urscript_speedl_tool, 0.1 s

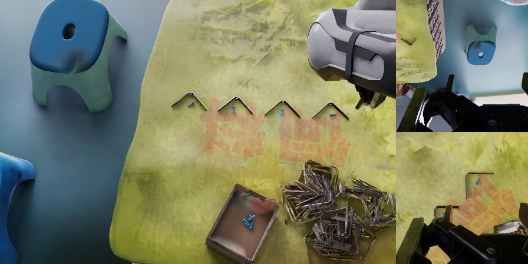R 282 840 486, -1 100 -1, 64 0 -77, 88. L -337 556 304, 4 88 48, -100 1 8, 88. Camera 950, 0 90 43, 100 0 0

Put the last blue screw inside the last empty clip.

speedl(in_tool([0.002, -0.003, 0.000, 0.00, 0.00, 0.00]), a=5) # right
rq_move(0) # right
speedl(in_tool([0.000, 0.000, 0.000, 0.00, 0.00, 0.00]), a=5) # left
rq_move(0) # left
